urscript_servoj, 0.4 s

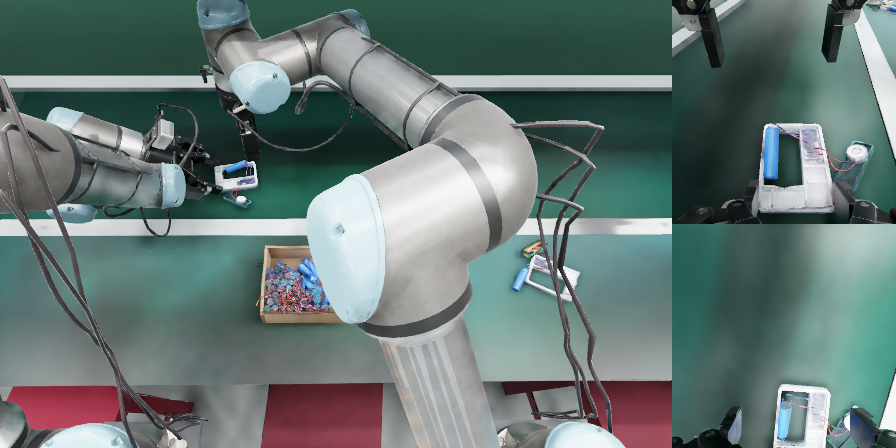R joints 118 -46 66 -108 -88 -77, 600 175 85, -4 2 -100, -97 -25 3, 87. L joints 91 -53 115 -160 -137 -103, 566 253 11, 11 -73 -68, -98 -17 2, 63. Camera -2 5 869, 47 -1 -88, 0 -100 0
servoj([2.0607, -0.8114, 1.1558, -1.8930, -1.5295, -1.3362]) # right
rq_move(2) # right
servoj([1.5896, -0.9327, 2.0082, -2.7911, -2.3916, -1.7999]) # left
rq_move(71) # left

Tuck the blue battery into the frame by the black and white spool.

servoj([2.0618, -0.8097, 1.1570, -1.8943, -1.5295, -1.3352]) # right
rq_move(0) # right
servoj([1.5949, -0.9579, 2.0081, -2.7604, -2.3924, -1.7923]) # left
rq_move(0) # left
